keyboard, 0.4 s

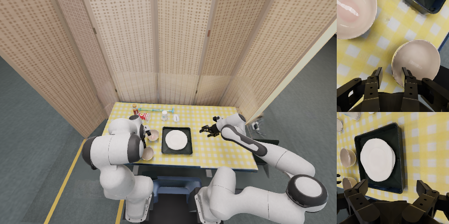R 314 949 536, -55 83 9, 82 56 -13, 85. L -193 1058 483, 10 98 -19, 47 -21 -86, 35. Camera 1151, 1 78 63, 100 -2 0

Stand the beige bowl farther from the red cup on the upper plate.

R> d8 r8 s2
